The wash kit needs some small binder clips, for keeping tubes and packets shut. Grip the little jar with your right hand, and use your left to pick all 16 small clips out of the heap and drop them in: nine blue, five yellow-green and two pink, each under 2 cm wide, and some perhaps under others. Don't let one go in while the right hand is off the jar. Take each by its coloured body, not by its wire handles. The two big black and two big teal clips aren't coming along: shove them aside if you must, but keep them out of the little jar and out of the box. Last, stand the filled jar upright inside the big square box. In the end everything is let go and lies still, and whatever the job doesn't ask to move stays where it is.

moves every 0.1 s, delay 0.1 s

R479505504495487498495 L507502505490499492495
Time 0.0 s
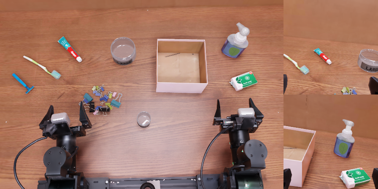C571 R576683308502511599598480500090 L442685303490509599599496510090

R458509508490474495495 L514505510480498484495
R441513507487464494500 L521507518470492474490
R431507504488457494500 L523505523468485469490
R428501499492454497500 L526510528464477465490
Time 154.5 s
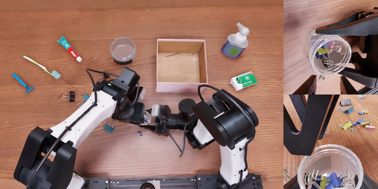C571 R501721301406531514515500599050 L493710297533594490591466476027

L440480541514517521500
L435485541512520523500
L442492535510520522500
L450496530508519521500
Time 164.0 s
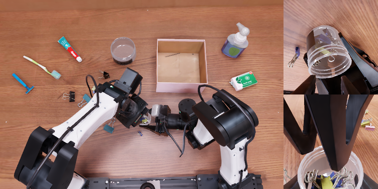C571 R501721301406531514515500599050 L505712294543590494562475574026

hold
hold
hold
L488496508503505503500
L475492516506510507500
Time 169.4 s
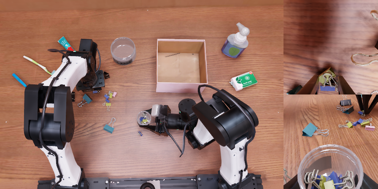C571 R501721301406531514515500599050 L453727329499600503599500517018

L502508489496500499491
L504508489496500498500
L504508489496500497500
L504508489496500497500
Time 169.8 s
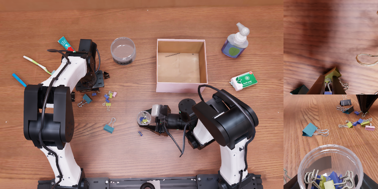C571 R501721301406531514515500599050 L452727329498600503599501517009

L505508489496500497500
L505508489496501497500
L505501496496500497500
L505494502496500497500
L506484504497500497500
L506474505
L508467502
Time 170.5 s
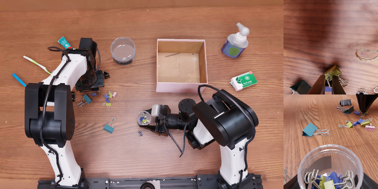C571 R501721301406531514515500599050 L452725327499600496599502517008

L510463499504500498500
L511465497505500498500
L512466498507500498500
L509474500506499498500
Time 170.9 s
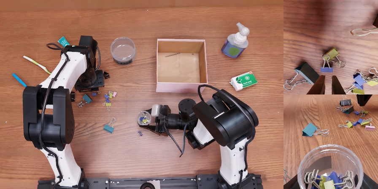C571 R501721301406531514515500599050 L454720326499600496599501515008

L507482499504499498500
L505487498503498498500
L505488498502498498500
L505487498502498498500
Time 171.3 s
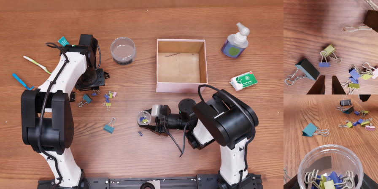C571 R501721301406531514515500599050 L454718326499600497599501515008

L505487499503499498500
L504488501503499499500
L503492500
L502498499
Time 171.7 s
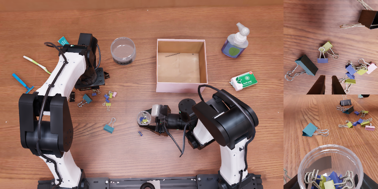C571 R501721301406531514515500599050 L456715326501600500599499516008

hold
hold
hold
hold
L495500498500498500515
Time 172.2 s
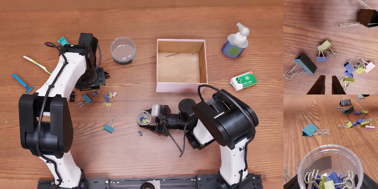C571 R501721301406531514515500599050 L456715326501600500599499517008

L490500495500496500515
L489504494500495500507
L490509496501495500500
L492519499500495500500
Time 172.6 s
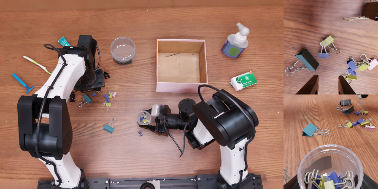C571 R501721301406531514515500599050 L455716323501600499598500519023

L494527501500497500500
L494528500
L494530497498498500500
L494529496496498500500
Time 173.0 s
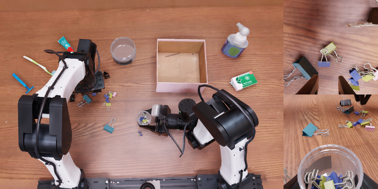C571 R501721301406531514515500599050 L454721324501600503598498520023

L495528496496498500500
L495524497496498500500
L495519497496499500500
L495516497497499501500
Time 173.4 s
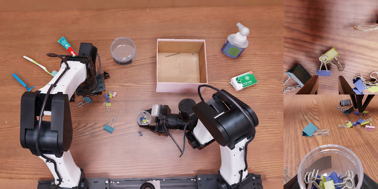C571 R501721301406531514515500599050 L454725324501600501598499521023

L495514498497499501500
L495514498497499501495
L495513498497499500495
L495513498497499501490
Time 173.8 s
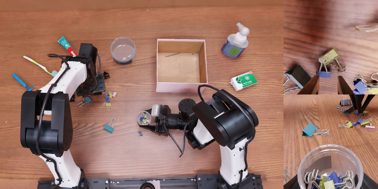C571 R501721301406531514515500599050 L454726324501600501598499521018

L495510498498499501491
L497506499499499500495
L498504499
L498504498
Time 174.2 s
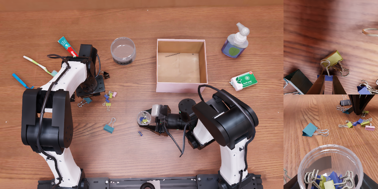C571 R501721301406531514515500599050 L454727324501600500598499521009

L498505498
L499498504
L499491510
L500482511
L501473511
L504468505
L507464500504500500500
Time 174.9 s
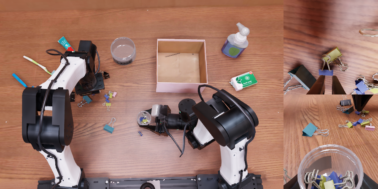C571 R501721301406531514515500599050 L454724323501600495598500522009

L507466498505500500500
L508468501507500500500
L508475503507500500500
L506482502505500500500
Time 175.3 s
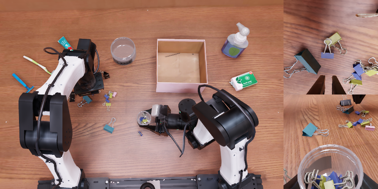C571 R501721301406531514515500599050 L455719322501600496597500523009

L504485502504501500500
L504486502504501500500
L504486502504501500500
L504486502504501500500
